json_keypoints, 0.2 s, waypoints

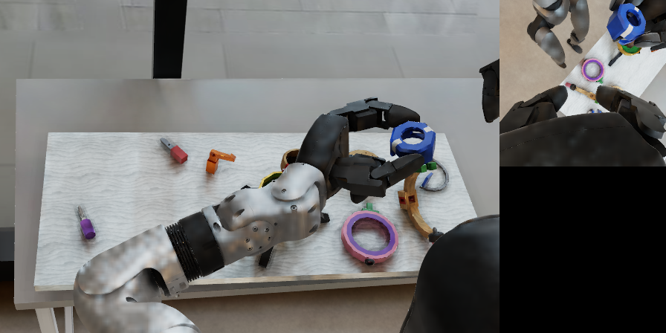R 302 -187 295, -22 41 -89, 74 67 12, 33, tips -21 78 124, -19 118 116, -53 60 56. L 285 -75 290, -15 -93 33, 98 -17 -3, 45, tips 4 55 129, 4 109 133, 42 40 58. Camera -135 202 780, 61 -16 -78, -8 -99 14
{"right": {"points": [328.6, -235.5, 401.8, 282.5, -204.6, 292.1, 321.8, -168.9, 298.6], "thumb": [-21.1, 77.6, 124.4], "index": [-19.3, 118.3, 116.2], "middle": [-53.4, 59.9, 56.4]}, "left": {"points": [303.2, 36.6, 250.1, 317.0, -80.6, 289.2, 252.8, -69.4, 291.2], "thumb": [4.2, 55.2, 128.9], "index": [4.5, 109.3, 133.0], "middle": [42.3, 40.4, 58.4]}}

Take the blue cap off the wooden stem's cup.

{"right": {"points": [328.5, -235.4, 401.7, 280.8, -206.0, 291.7, 323.5, -167.3, 298.8], "thumb": [-20.9, 78.4, 124.3], "index": [-19.0, 117.5, 116.0], "middle": [-53.3, 59.9, 56.4]}, "left": {"points": [306.1, 27.5, 247.9, 296.4, -85.5, 288.3, 276.7, -81.9, 288.8], "index": [4.6, 109.9, 133.0]}}
